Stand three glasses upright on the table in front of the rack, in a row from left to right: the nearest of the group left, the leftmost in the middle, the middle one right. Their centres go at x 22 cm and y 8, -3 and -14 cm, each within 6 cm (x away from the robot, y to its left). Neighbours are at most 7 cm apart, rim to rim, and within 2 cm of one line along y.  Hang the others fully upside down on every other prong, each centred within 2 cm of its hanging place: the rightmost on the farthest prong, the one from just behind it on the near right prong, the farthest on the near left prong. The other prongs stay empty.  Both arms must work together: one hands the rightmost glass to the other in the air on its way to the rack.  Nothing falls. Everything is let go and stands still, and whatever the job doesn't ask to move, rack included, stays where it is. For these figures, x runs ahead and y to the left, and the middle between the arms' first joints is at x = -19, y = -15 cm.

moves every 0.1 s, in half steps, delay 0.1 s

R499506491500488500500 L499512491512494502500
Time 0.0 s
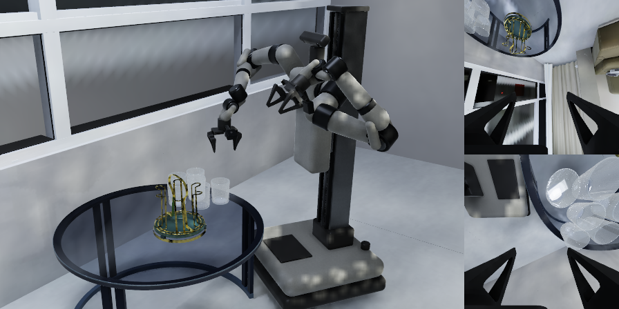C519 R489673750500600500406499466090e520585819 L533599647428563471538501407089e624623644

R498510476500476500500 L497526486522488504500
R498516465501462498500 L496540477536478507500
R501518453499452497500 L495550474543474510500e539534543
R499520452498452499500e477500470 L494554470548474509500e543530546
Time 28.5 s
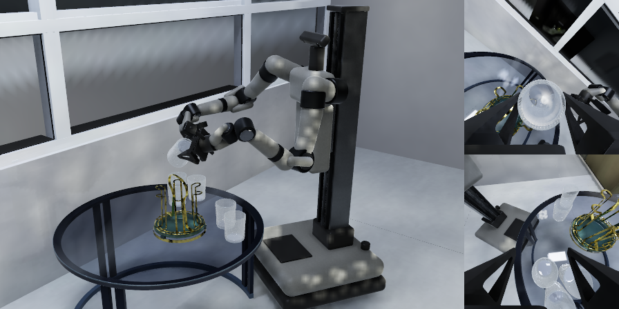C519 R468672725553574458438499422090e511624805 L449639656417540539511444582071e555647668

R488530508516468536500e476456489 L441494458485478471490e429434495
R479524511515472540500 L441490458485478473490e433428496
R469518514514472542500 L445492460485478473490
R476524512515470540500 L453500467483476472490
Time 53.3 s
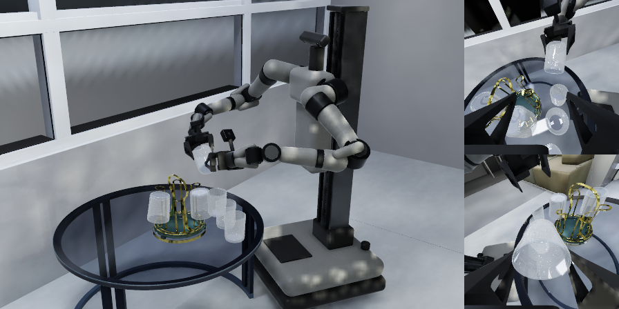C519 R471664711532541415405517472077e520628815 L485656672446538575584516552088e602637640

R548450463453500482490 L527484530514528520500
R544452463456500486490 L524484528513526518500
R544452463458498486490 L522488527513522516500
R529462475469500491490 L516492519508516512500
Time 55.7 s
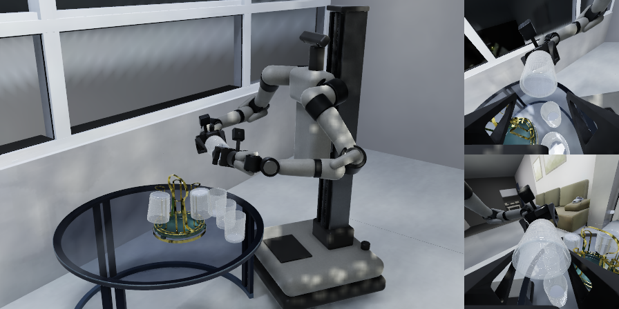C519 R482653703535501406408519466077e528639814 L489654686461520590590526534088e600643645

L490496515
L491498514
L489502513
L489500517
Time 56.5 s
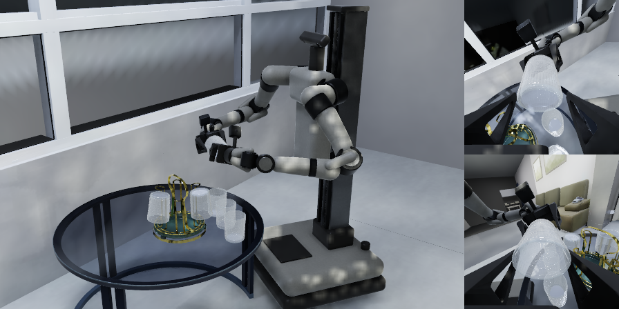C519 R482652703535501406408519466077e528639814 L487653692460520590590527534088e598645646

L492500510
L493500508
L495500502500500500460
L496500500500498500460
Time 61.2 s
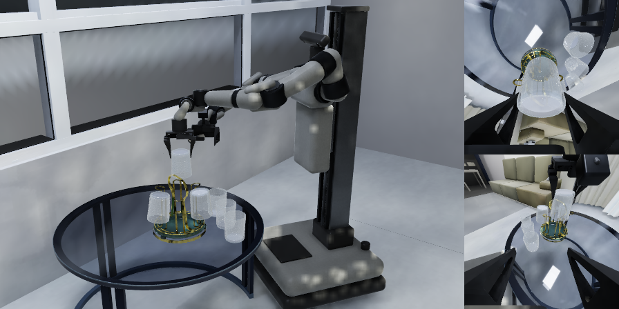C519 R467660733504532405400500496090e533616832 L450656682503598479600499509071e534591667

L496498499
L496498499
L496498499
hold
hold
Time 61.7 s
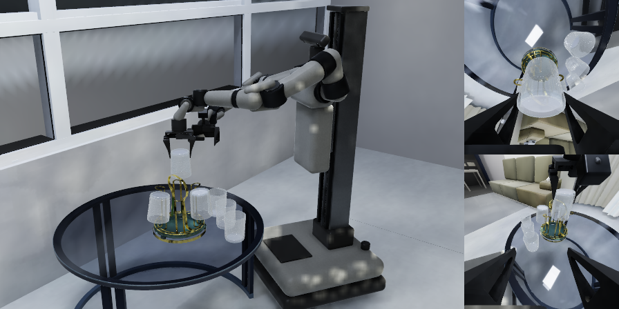C519 R467660733504532405400500496090e533616832 L449656682502598479600500509071e533591668

hold
L489510494
L478522490
L486538492
L499548502e493506519
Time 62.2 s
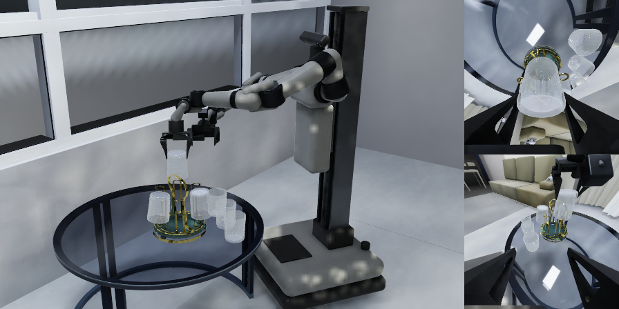C519 R467660733504532405400500496090e533616832 L446658680501598478600501510071e532593670

L505566504e493514519
L505576504
L502578505
L504582506
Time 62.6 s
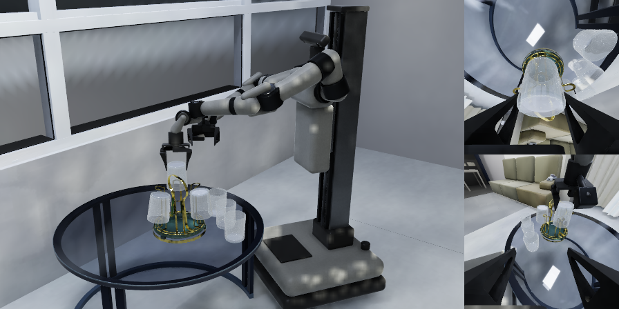C519 R467660733504532405400500496090e533616832 L446673680501598478600501509071e531598673

L507566505
L506552507
L501530503
L500518506
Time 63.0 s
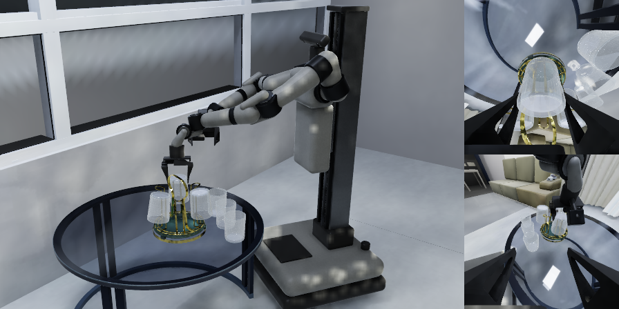C519 R467660733504532405400500496090e533616832 L446682680502598478600500509071e530602675

L502510505501500498519
L504506501501500498519
L503504503501500498517
L504506501
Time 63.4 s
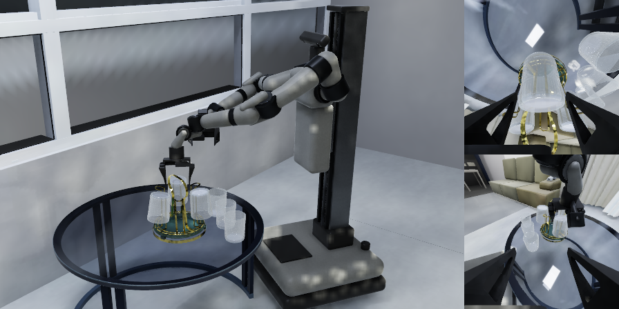C519 R467660733504532405400500496090e533616832 L446682680502598479600500509088e529603676

L504506501
L506506500
L506504500
L504476501
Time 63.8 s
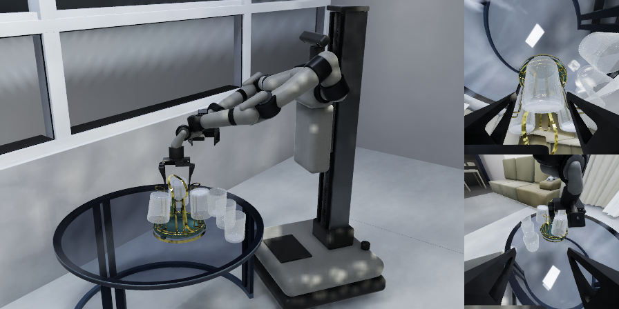C519 R467660733504532405400500496090e533616832 L446682681501598479600500509088e529602676

L502448505
L500410506
L499390502
L502392501
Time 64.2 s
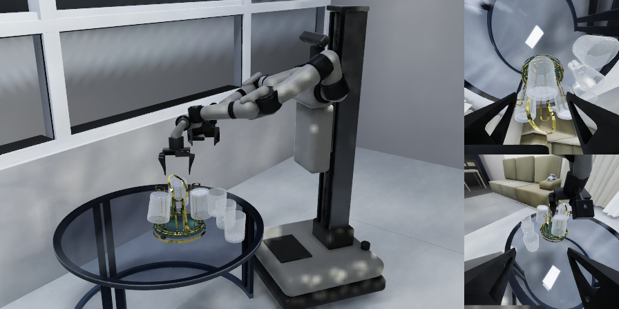C519 R467660733504532405400500496090e533616832 L446665684501598479600500507088e530594674

L503404499
L505434498e506446500
L506456496e507454505
L500476494
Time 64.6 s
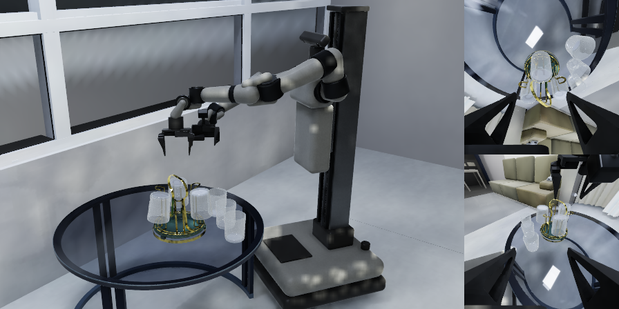C519 R467660733504532405400500496090e533616832 L446652685502598479600500507088e531586673

L498492495
L500502494
L501502496
hold
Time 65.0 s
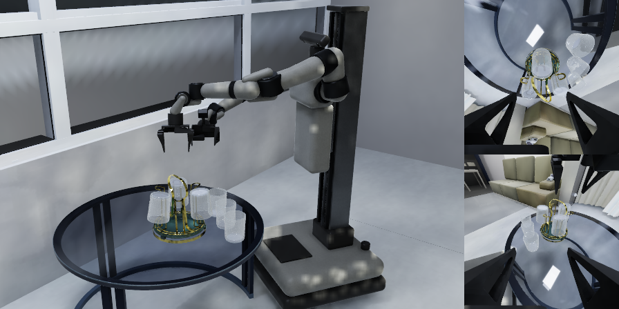C519 R467660733504532405400500496090e533616832 L446651684502598478600500508088e531584674

hold
hold
hold
hold
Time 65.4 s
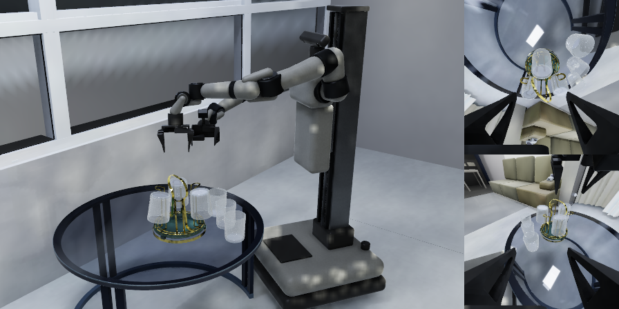C519 R467660733504532405400500496090e533616832 L446651684502598479600500508088e532584674

hold
hold
hold
hold
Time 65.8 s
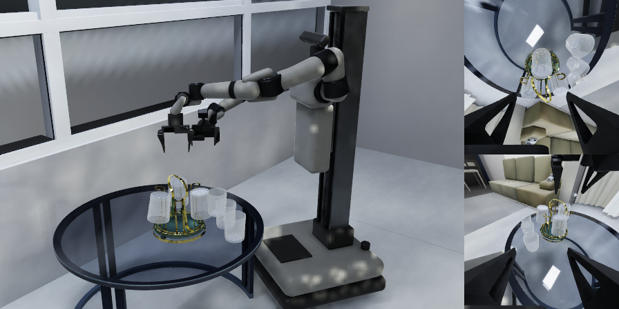C519 R467660733504532405400500496090e533616832 L446651684502598479600500508088e532584674

hold
hold
hold
hold
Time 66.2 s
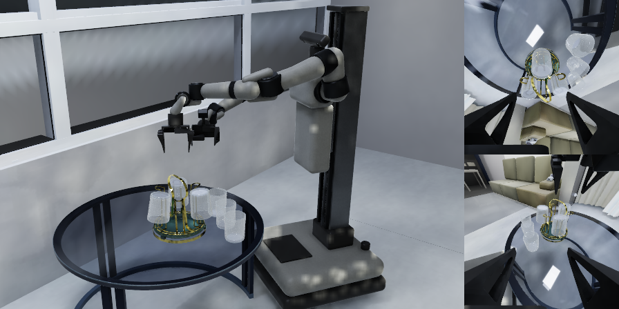C519 R467660733504532405400500496090e533616832 L446651684502598479600500508088e532584674

done
